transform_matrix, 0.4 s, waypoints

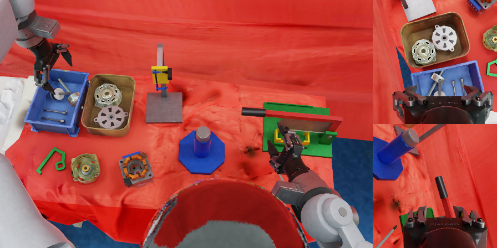R 463 -147 150, 85 29 -44, 51 -25 82, 57. L 575 444 126, -4 -17 -98, -97 22 0, 101. Camera -33 21 1107, 46 5 -89, 12 -99 0
right matrix: -0.131 0.508 0.851 0.463 0.924 -0.250 0.291 -0.147 0.360 0.824 -0.437 0.150; gripper: 0.057
left matrix: -0.221 -0.974 -0.038 0.575 -0.959 0.225 -0.173 0.444 0.177 -0.002 -0.984 0.126; gripper: 0.101

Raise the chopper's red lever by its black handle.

right matrix: -0.219 0.482 0.848 0.482 0.943 -0.118 0.311 -0.125 0.250 0.868 -0.429 0.150; gripper: 0.056
left matrix: -0.226 -0.974 -0.033 0.574 -0.958 0.228 -0.173 0.445 0.176 -0.007 -0.984 0.127
